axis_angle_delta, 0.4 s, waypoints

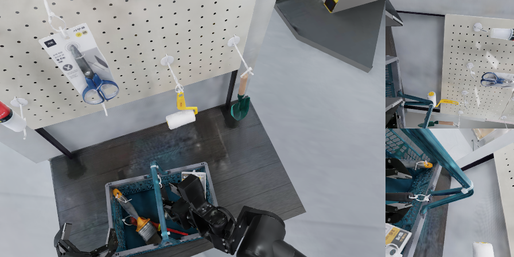R 458 -40 161, 71 44 -55, 37 -90 -23, 42. L 450 153 222, 89 -44 4, -45 -89 10, 107. Camera 278 -50 959, 39 -15 -91, -36 -93 0

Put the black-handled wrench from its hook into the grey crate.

right position: -2.2 -4.3 8.5; rotation: 0.56 -0.83 0.04 10.9; gripper: 4.3
